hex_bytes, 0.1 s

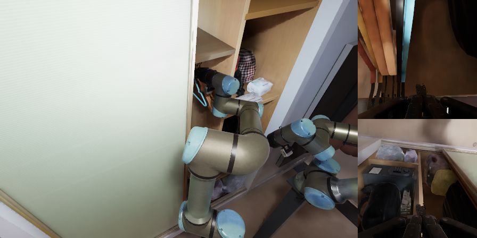R 422 833 669, -26 88 39, -83 0 -56, 0. L 66 547 975, -53 20 82, -84 0 -54, 0. Camera 2063, 0 69 73, 100 0 0

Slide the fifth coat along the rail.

800800800800800800FFF7DE81D7CA7E180C816FFF
